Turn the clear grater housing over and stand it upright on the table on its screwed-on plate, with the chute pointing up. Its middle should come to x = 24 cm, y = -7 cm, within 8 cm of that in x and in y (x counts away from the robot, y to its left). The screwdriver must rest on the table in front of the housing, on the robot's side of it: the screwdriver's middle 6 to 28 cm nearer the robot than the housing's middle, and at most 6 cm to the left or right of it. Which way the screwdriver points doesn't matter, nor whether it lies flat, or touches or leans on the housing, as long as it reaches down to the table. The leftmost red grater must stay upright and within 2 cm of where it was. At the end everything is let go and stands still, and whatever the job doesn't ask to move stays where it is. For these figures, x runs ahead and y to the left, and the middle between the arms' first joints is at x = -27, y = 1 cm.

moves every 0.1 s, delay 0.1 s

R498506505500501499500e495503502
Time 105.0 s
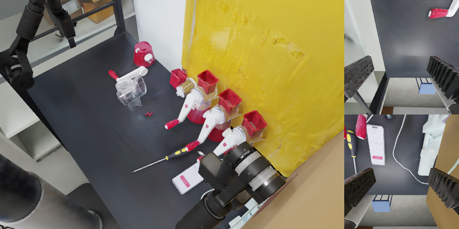C558 R534684300500600501564500423080e495672254 L390686465494600498563502422080e353674422

R492524518499506497500e481511507 L503499500
R480544536498510493500e463520513 L503499499
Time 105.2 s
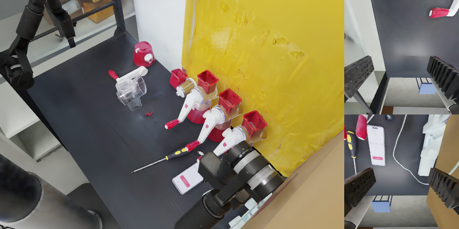C558 R533686302502600500563499422080e493673254 L389686465494600498563502422080e353674422

R466556551500510490500e446526517 L502499499
R453557562503510488500e434526519
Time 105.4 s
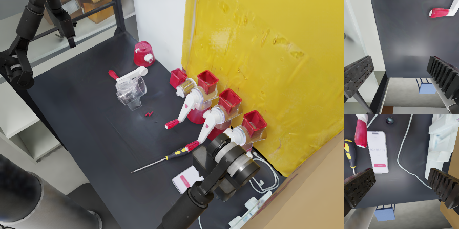C558 R530695311510599499555494417080e484677257 L389686465494600498563502422080e353674422

R443550568506509487500e428522519
R438536569510506487500e428516517
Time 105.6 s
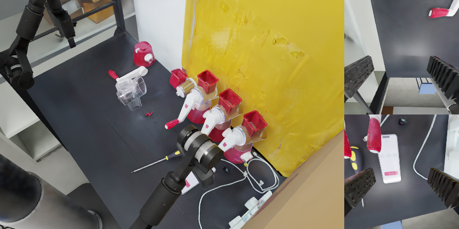C558 R521706325522598502547491412080e471682261 L390686465494600498563502422080e353674422

R439521563512505489500e434511513
R448510551511503493500e448505510
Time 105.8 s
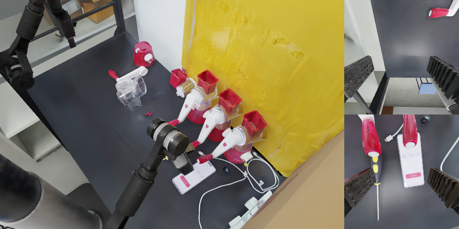C558 R510712339532594508541494409080e457685264 L390686465494600498563502422080e353674422

R466504532508501496500e468502506
R485503511503501499500e486501501
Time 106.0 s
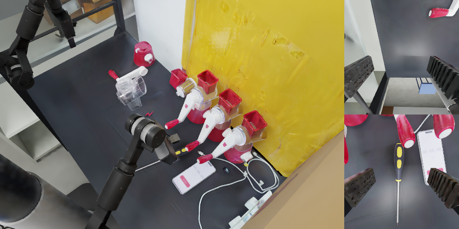C558 R501712349537592515540499408080e448686266 L390686465494600498563502422080e353674422

R496503500
R500502499
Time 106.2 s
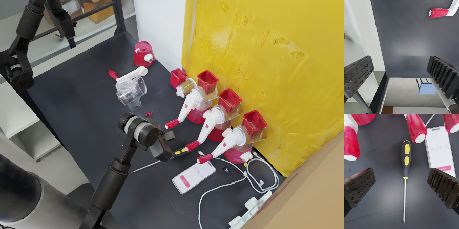C558 R498713351537591517540501408080e445686267 L390686465494600498563502422080e353674422

R501502499
R501502498
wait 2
R503506500500501500478
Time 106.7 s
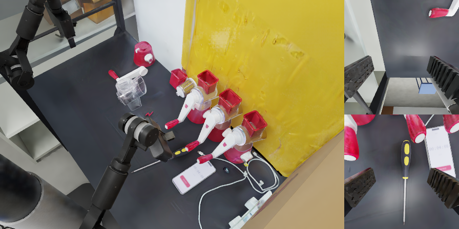C558 R498713351537591517539501408080e445686267 L390686465494600498563502422080e353674422

R506511499500501500478
R507513498500501500491e512501493
